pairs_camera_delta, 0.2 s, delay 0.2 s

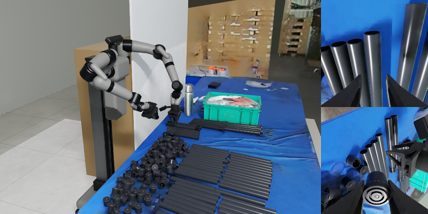R -32 57 1788, 44 46 77, 43 -86 28, 31. L 97 106 1939, 0 94 34, 41 -31 86, 32. Camera 826, 0 -94 -34

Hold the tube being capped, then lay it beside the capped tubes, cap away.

R: position x=+0 y=+0 z=+0 rotation rx=+0.0 ry=+0.1 rz=+0.0 grip=-12 | L: position x=+1 y=+27 z=+15 rotation rx=+0.0 ry=+0.9 rz=+0.3 grip=-1
